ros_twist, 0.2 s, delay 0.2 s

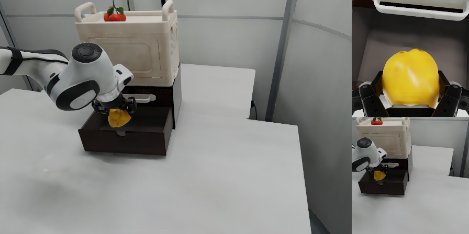R 734 -34 169, 45 22 -86, 43 -90 -1, 77. Camera 144 -566 662, 74 38 -56, 43 -90 -5

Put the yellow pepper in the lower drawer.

twist: {linear: {x: 0.016, y: -0.001, z: -0.184}, angular: {x: -0.01, y: 0.02, z: 0.01}}
gripper: {position: 0.037}
